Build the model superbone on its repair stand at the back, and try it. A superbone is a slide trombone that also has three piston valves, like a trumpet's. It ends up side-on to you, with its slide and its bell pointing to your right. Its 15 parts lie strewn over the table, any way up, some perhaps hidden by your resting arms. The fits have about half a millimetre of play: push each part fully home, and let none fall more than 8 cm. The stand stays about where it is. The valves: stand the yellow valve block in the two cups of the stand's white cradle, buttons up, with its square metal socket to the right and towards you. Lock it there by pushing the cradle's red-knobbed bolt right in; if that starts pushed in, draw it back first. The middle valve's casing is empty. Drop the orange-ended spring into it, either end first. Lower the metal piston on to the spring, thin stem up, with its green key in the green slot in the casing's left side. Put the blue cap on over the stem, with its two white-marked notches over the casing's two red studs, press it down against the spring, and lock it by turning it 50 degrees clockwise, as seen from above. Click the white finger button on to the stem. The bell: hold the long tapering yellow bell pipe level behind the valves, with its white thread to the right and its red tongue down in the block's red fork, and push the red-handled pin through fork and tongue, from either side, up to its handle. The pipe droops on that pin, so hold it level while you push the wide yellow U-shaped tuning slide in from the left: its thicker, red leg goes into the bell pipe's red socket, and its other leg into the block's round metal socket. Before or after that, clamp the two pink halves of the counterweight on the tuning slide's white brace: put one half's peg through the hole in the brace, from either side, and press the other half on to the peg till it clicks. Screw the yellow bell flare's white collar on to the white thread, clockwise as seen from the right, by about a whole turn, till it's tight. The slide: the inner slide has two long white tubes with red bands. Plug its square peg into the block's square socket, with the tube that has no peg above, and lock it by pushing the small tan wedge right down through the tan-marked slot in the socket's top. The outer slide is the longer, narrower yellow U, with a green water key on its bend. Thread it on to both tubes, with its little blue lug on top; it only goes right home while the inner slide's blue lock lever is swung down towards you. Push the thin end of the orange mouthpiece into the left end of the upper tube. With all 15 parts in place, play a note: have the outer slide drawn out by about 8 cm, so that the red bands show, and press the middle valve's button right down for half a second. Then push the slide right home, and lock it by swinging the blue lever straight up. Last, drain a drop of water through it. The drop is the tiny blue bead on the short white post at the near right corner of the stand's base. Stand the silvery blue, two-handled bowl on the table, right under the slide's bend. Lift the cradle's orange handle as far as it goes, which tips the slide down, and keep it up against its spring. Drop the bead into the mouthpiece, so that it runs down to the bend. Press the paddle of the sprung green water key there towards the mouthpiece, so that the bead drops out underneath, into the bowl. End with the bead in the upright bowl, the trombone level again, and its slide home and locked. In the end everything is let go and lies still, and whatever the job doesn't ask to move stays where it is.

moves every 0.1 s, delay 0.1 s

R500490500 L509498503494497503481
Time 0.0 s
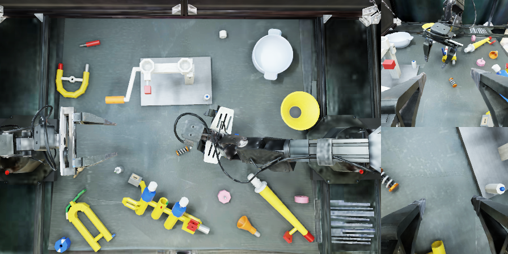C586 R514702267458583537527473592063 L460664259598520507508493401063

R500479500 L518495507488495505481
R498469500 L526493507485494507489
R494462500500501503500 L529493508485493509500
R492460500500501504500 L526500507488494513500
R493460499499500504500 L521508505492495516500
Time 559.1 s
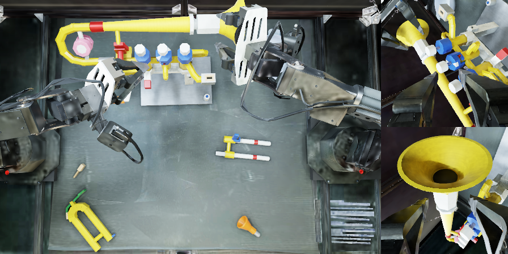C586 R520645313463569563505569428055 L481635292569555547454583470029

R496490497502497501500
R496490497502497501500
R495490497503497502500
R496490498503498502500
R496490497502498502500
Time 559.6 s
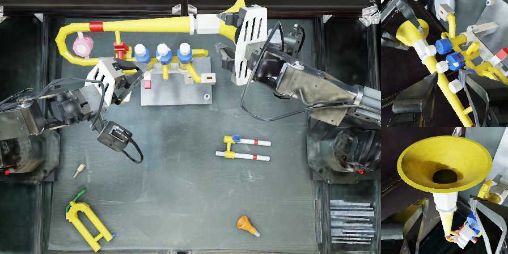C586 R520645313463569563505569428055 L481635292569555547454583470029

R496491497502498501500
R496490497502498501500
R496490497502497502500
R496490496502497502500
R496490497502497501500
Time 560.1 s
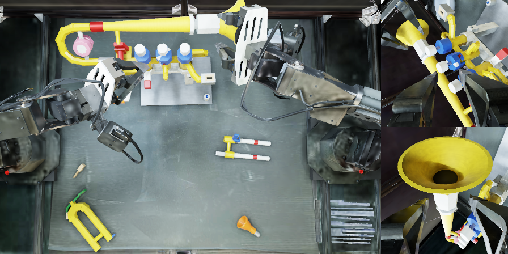C586 R520645313463568563505569428055 L481635292569555547454583470029

R496490497502498501500
R496490497502498501500
R495490497502497501500
R495490497502497502500
R495489497502497502500
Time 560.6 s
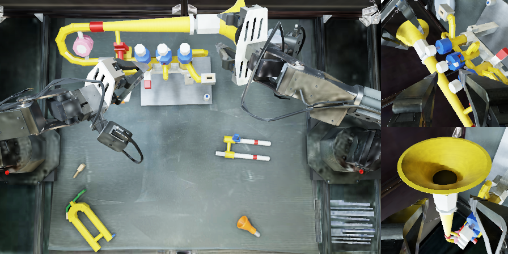C586 R520645313463569563505569428055 L481635292569555547454583470029

R495489498503497502500
R496490497503497501500
R496489497502498501500
R496490497502498501500
R496490497502498502500
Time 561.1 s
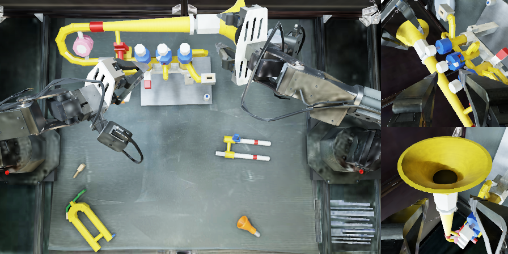C586 R520645313464569563505569428055 L481635292569555547454583470029

R495489497502497502500
R495490497502497502500
R495490497502497501500
R495490497502497501500
R496489498503498501500
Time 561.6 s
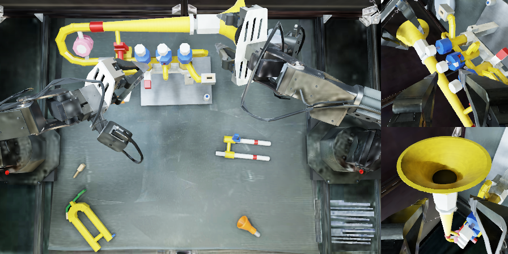C586 R520645313463569563505569427055 L481635292569555547454583470029

R496489498503498502500
R495489498502498502500
R494490497502497502500
R495489497502498502500
R491494502501496502500
R488498506500494503500
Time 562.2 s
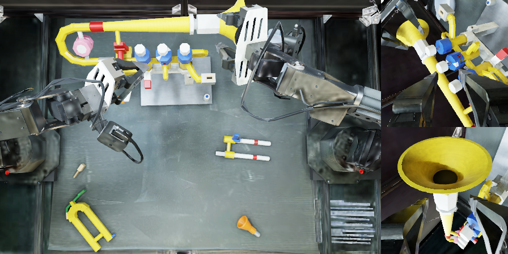C586 R519645313463569562505569428055 L481635292569555547454583470029

R489497507501494503500
R491497510501496502500
R492498509501497501500
R491497507502497502500
R491494507502498502500
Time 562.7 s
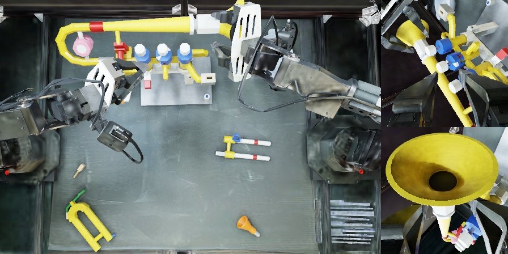C586 R517648315460570559508567426055 L481635292569555547454583470029

R491494507502498502500
R493493506502498502500
R492493505503498502500
R492492505503498502500
R493493505502498501500
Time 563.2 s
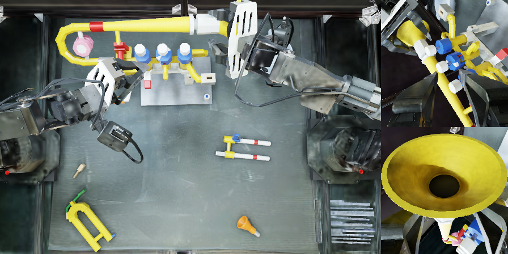C586 R516650317459569559508567427055 L481635292569555547454583470029

R493492505502499502500
R493490504502499502500
R494489503503498502500
R494487502503498502460
R495488502503499502460
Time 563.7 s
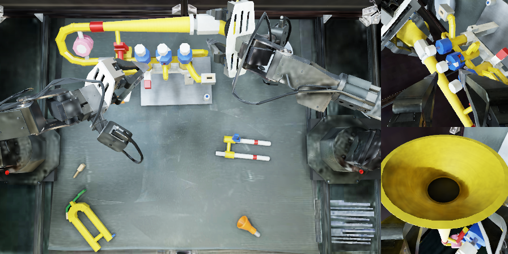C586 R515651319459569560508568427041 L481635292569555547454583470029

R495490500502498502460
R494491499502498502461
R494490499502498502461
R494490499502498502461
R494491499
R494490499502498502490
R494491499502498502490
R494490499502498502490
R494490499502498502490
R494490499502498502490
R494490499502498502490
R494491499
R494491499
R494491499
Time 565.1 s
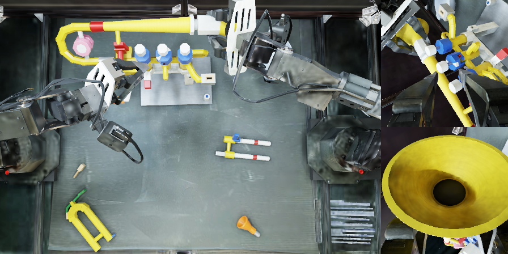C586 R515650319459569560507568427041 L481635292569555547454583470029

R495491499
R496492499
R496493499
R497494498
R497494498
R497494498
R496493498
R497494498
R497494499
R497494499
R497494499
R497495499
R497495499
R497495499
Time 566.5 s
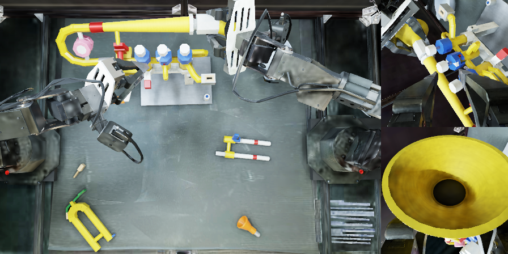C586 R515649319458568560508569428040 L481635292569555547454583470029

R498496498
R499497499
R498498499
R498498498495500500490
R498498498490500500490
R499501499484500500490
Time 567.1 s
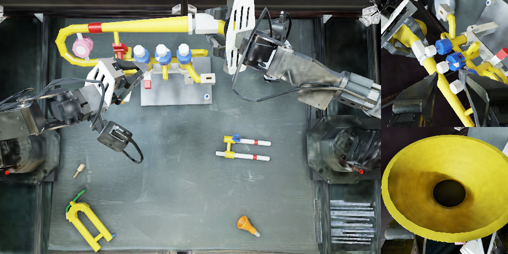C586 R514648319458569558509567426040 L481635292569555547454583470029

R498502499481500501490
R498504499478500501490
R498503499476500500490
R498503498475500500490
R499502498474500500490
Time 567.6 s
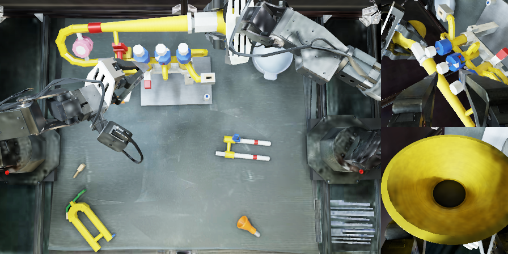C586 R514648319459585533511540409040 L481635292569555547454583470029

R498502497475500501490
R498502497475500500490
R498501498475500501490
R498502498474500500490
R499501498475500500490
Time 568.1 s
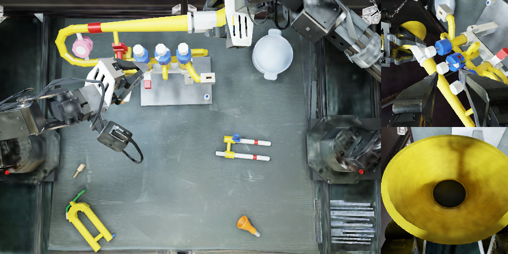C586 R513648319461592504512509401040 L481635292569555547454583470029

R498501498475499501490
R499501498475500501490
R499500498475500501490
R499501498475500500490
R499500498475500500490
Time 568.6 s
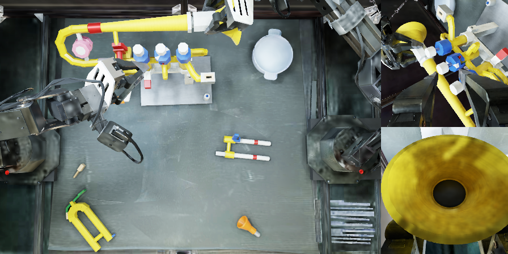C586 R513648319462587468514471405040 L481635292569555547454583470029

R499501498474500500490
R499500498474500500490
R499500498480500501490
R499499498486500501490
R499499499492500501490
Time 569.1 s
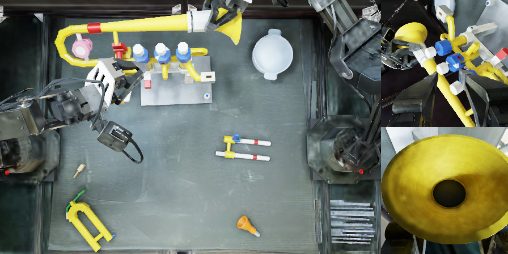C586 R513648319464574443514444418040 L481635292569555547454583470029

R499500499496501500490
R499500500497501500490
hold
hold
hold
